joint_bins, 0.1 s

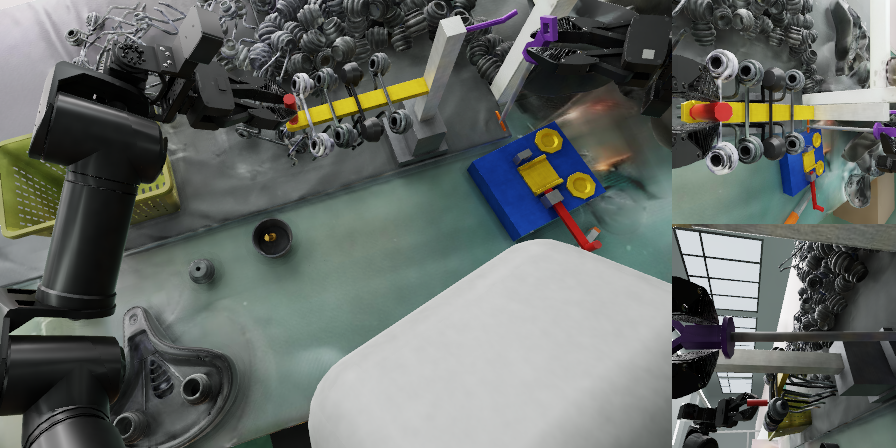R joints -28 -84 51 -85 108 22 -48, 499 -369 322, 57 78 -26, -82 57 -6, 24. L joints -50 26 -38 -82 7 31 -76, 541 16 263, 0 -79 -61, -100 1 -1, 18. Camera 152 58 894, 27 -9 -96, -30 -95 0

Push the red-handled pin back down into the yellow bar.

128 128 128 128 128 128 128 0 128 128 128 129 128 127 128 0
